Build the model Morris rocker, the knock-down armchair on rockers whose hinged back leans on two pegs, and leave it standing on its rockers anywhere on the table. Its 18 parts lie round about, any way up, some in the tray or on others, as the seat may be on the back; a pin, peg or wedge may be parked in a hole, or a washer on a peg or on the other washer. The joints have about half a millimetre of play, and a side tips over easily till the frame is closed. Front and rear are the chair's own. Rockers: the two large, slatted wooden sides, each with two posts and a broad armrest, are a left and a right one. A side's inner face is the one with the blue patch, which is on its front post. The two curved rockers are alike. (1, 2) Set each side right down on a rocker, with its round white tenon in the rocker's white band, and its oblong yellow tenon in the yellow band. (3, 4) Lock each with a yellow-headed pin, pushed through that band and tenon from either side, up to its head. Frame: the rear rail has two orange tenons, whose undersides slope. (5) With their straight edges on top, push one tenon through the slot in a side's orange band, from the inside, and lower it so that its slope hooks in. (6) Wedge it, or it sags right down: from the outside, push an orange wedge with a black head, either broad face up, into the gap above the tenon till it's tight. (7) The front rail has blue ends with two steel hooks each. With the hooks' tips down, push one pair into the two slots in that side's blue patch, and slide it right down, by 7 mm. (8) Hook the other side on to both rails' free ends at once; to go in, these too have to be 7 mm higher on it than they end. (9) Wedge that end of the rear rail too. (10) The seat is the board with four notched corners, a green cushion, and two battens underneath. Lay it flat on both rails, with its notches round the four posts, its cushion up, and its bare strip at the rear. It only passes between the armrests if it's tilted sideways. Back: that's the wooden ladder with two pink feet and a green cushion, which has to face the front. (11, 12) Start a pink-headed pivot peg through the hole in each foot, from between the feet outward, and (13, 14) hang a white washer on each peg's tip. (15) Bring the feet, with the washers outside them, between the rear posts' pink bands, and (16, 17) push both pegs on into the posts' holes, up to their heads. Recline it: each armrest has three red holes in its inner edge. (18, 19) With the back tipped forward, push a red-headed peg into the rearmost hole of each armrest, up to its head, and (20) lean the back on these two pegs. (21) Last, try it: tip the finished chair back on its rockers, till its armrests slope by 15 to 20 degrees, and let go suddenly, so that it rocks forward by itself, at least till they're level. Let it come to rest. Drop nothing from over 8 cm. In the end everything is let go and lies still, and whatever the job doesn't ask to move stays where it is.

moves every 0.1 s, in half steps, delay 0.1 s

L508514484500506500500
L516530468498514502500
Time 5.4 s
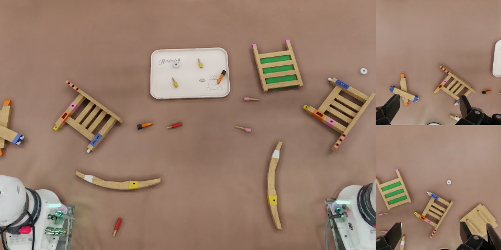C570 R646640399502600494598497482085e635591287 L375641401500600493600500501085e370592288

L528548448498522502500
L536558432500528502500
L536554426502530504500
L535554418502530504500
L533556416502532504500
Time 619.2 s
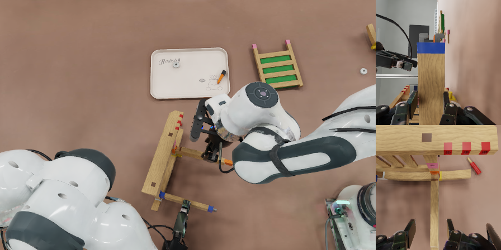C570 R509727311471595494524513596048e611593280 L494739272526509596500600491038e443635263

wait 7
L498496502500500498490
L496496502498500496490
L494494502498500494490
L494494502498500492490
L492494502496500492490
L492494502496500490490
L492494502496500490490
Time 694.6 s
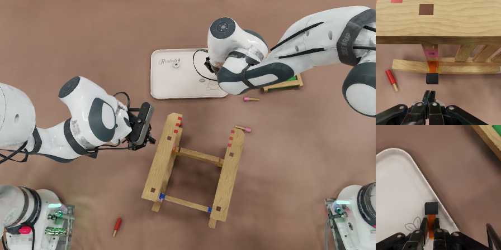C570 R527755392508599511586499449011e593619319 L465738321545588487473500404000e386592279

R498444488498508500490
R500452472498520500490
R500464456498530502490
R502484438498542502490
R502498424498550502490
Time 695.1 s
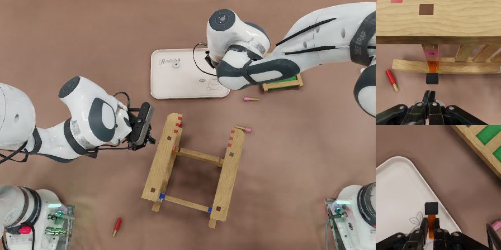C570 R528747389509599510581499441011e595615315 L465738321545588487473500404000e386592279

R505504420498556502490
R509502422500558502490
R512498428502560500490
R514496432502560500490
R512492434502560502490
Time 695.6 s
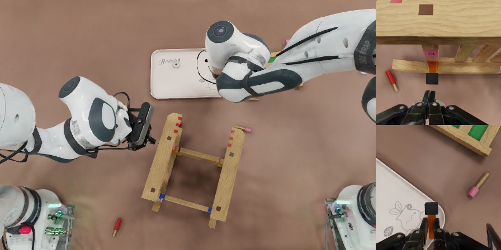C570 R529748375512599506558498418011e595611310 L465738321545588487473500404000e386592279

R512492436504560502490
R514490438504560502490
R514490440504560502490
R512490442502558504490
R512492444502558504490
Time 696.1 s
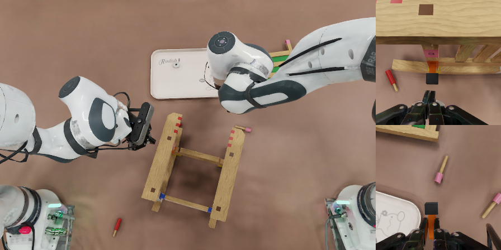C570 R531747364514599503527499404011e595607304 L465738321545588487473500404000e386592279

R510500452504550504490
R508508460504544502490
R502522474504532504490
R494532486504522504490
R490530496504516506490
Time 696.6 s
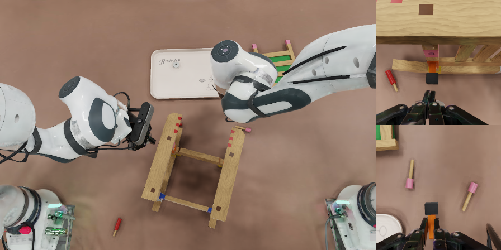C570 R534749356515599500506499400011e596605301 L465738321545588487473500404000e386592279

R488532502502512506490
R484534506502510506490
R484536508502508504490
R482534510504508504490e466520498
R482534510504508504490e464520498
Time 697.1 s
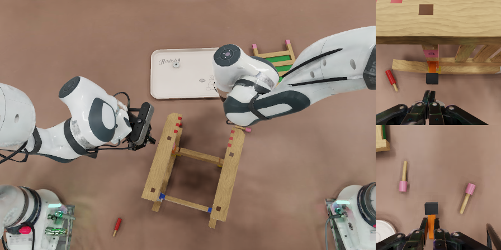C570 R535752356515599499504499400011e595606301 L465738321545588487473500404000e386592279

R480534510504508504490
R478532508504506504490
R480530510502504506490
R480526512502506506490
R482524512502506504490
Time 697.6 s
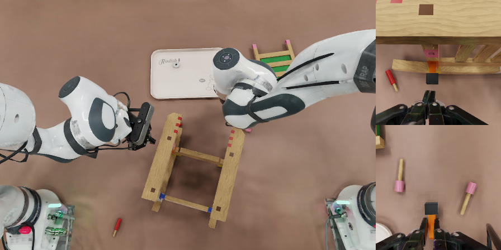C570 R535755355515599499503499400011e593607301 L465738321545588487473500404000e386592279

R482520514504504504490
R482518514504504504490
R480518514504504504490
R482518514504504504490
R484516512
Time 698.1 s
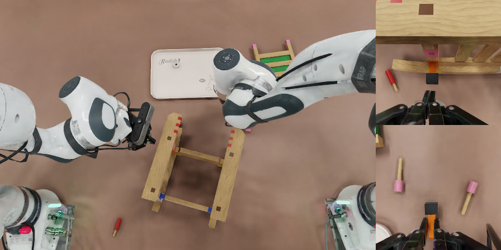C570 R535756356514599500502500400011e592608301 L465738321545588487473500404000e386592279

R486512508
R488506506
R490500506
R494498504
R500496502
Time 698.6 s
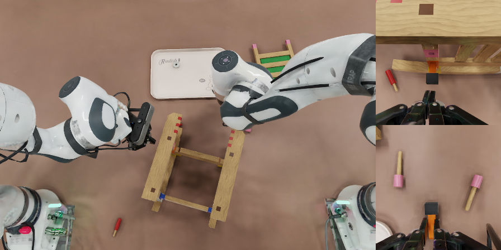C570 R532758357513599501502501400011e590609301 L465738321545588487473500404000e386592279

R504498500
R504498498
R504498498
R504498496
R504498496
R504498496
R504498496
R504498496
R502498498
hold
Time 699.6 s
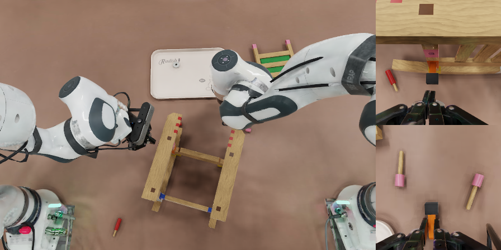C570 R533758357513599501501501400011e590610301 L465738321545588487473500404000e386592279

hold
hold
R500496498500500500514
R500496498500500500512
R500492498500500500512
R500488498500500500505
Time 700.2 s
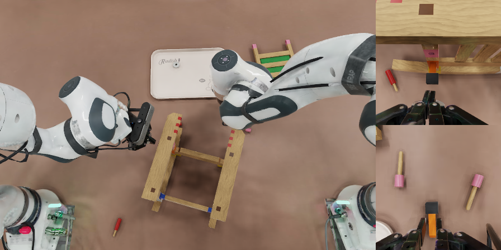C570 R533758357513599501501501400023e590609301 L465738321545588487473500404000e386592279

R498484500
R498478500
R496468500
R494460498
R494448498
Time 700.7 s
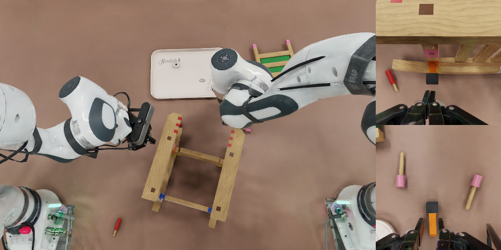C570 R533755357513599501501501400022e591608301 L465738321545588487473500404000e386592279

R492440496
R492438496
R492442496e518476470
R494458496e512482476
R496476496
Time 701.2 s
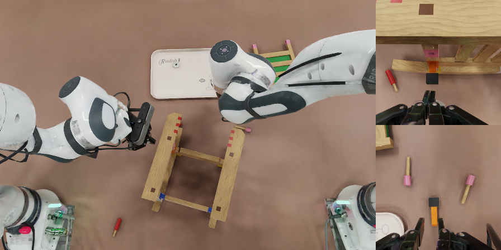C570 R531746357513599501500501400022e594605298 L465738321545588487473500404000e386592279

R498488498
R502494500
R502496502
R502496502
R502496500
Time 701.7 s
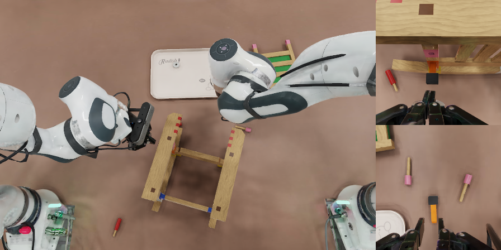C570 R531745357513599501500501400022e594604297 L465738321545588487473500404000e386592279

hold
hold
hold
hold
hold
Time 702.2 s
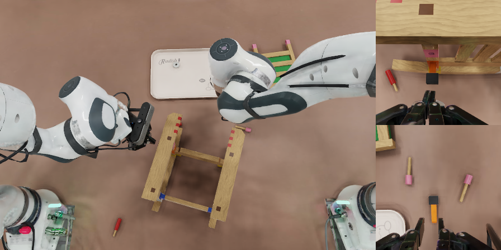C570 R531745357513599501501501400022e594604296 L465738321545588487473500404000e386592279

hold
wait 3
R502494498498492502500
R504488498498482502500
R506482498496470504500
R510476498494460504500
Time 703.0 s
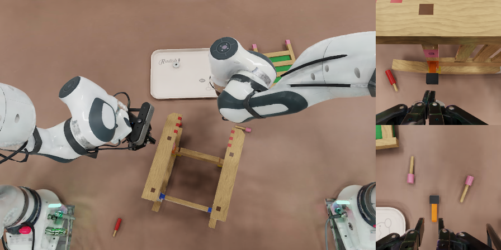C570 R531743357512599501509500400022e595604296 L465738321545588487473500404000e386592279

R512478498494454506500
R514480498494450506500
R512484496494448506500
R510488496494448508500
R508490498494446508500
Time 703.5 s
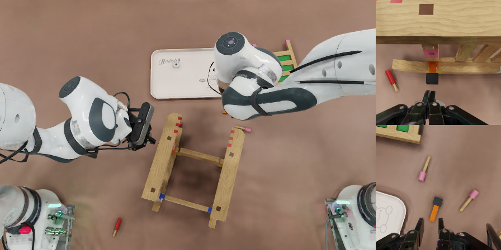C570 R533739357510599500540496409022e598601295 L465738321545588487473500404000e386592279

R506492498496446510500
R504494500498446510527
R504494500498448510527
R504496498498448510527
R502496500498446510516
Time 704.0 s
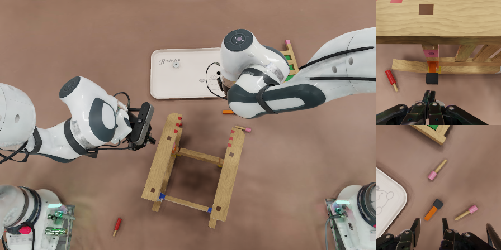C570 R535738357508600499570494428045e602600295 L465738321545588487473500404000e386592279

R502496500500446510500
R502498502500446510500
R504498500500448512500
R504500500500448512500
R504500500502446510500
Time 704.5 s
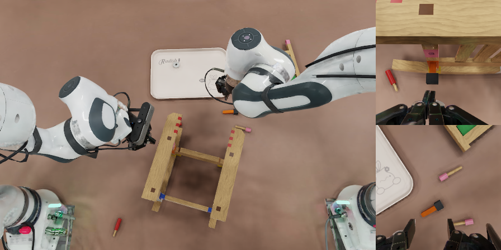C570 R536737357504600499590496457050e604599295 L465738321545588487473500404000e386592279

R504500502502446510500
R502500500502446510500
R502498500502446510500
R504498502502448510500
R504498502504448510500
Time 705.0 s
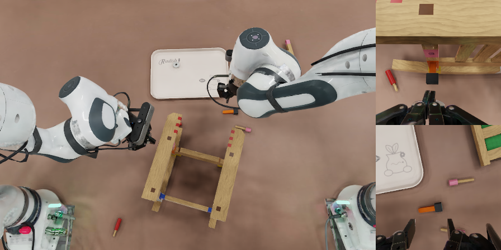C570 R537738356500600499600500492050e606598295 L465738321545588487473500404000e386592279

R504498502504448510500
R504498502504446512500
R502498500504446512500
R502498502506446510500
R504496502506448510500
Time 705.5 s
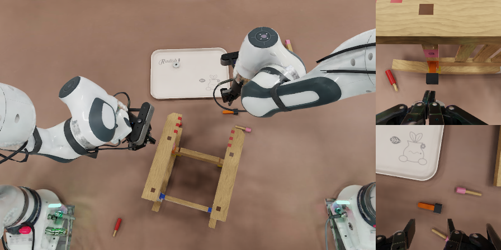C570 R539738357496600498596504527050e608597295 L465738321545588487473500404000e386592279

R502496502506448510500
R502496502508448510500
R504496502508448510500
R504500502508448510500
R504500500508446510500
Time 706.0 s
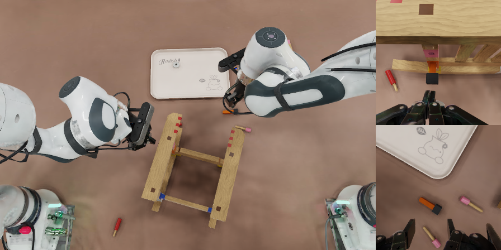C570 R540738356493600498580507559050e610597295 L465738321545588487473500404000e386592279

R504502502510446510500
R504504502510448510500
R504504502510448510500
R504506502510448510500
R504506504510448510500
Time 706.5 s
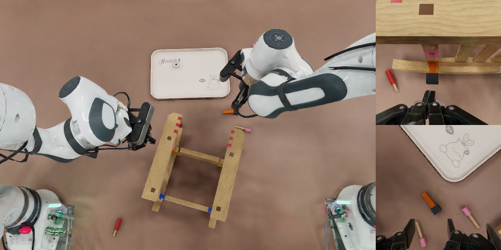C570 R541740356489599498554508584050e611596295 L465738321545588487473500404000e386592279

R502508504510448510500
R502510504512448508500
R502514504512448508500
R500520504512454508500
R498522504510460508500
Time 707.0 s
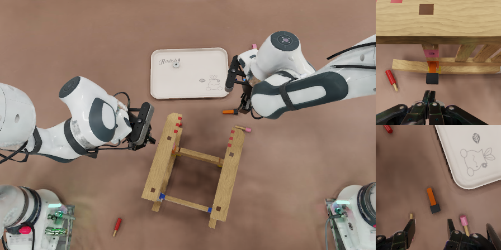C570 R543741356486599499522505597050e612596296 L465738321545588487473500404000e386592279

R496524506508468508500
R492522506506478508500
R490524508506482506500
R488528508504484506500
R486532508504482506500
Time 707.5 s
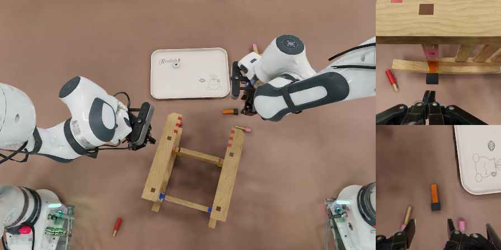C570 R545743356484599499505502600050e612597297 L465738321545588487473500404000e386592279

R486528508504488506500
R486522510502494506500
R486516508502498506500
R484512508
R484510508
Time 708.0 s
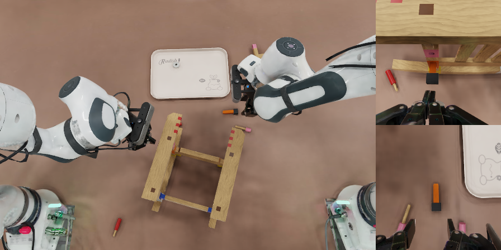C570 R545745356484599499499501600050e612598299 L465738321545588487473500404000e386592279

R484510508
R488512506
R492510506
R494506504
R494502504
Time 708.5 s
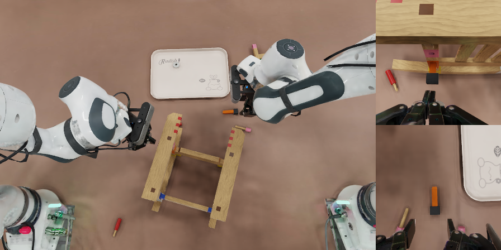C570 R544747356481598500499500600050e612598301 L465738321545588487473500404000e386592279

R494496504
R494494504
R496496504
R498498502
hold
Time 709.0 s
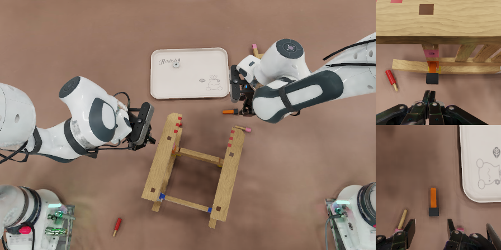C570 R543747357481598500499500600050e612599301 L465738321545588487473500404000e386592279

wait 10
Re500500500
Re500500500
Re500500500
Re500500500
hold
hold
hold
hold
R498506500
R498510500
R494520502
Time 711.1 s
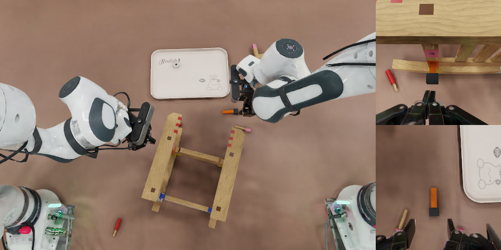C570 R543747356481598499499501600050e611599302 L465738321545588487473500404000e386592279

R492526502
R490534504
R488538506
R488538506
R488534506
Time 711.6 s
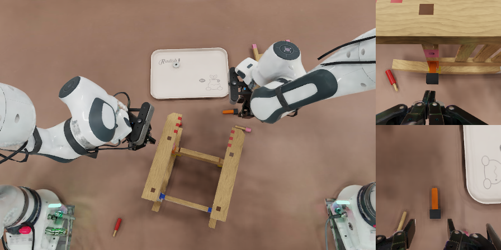C570 R543752356481598497500503600050e610601305 L465738321545588487473500404000e386592279

R490528506506498500500
R490522508506498500500
R490520508506498500500
R492516508506498500500
R494514506506498500500
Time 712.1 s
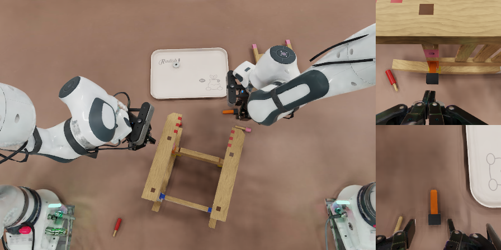C570 R541757356481598497501503600050e608604309 L465738321545588487473500404000e386592279

R494514506508498498500
R494510506508496498500
R494508506508496498500
R494504504506498500500
R496502506506498500500
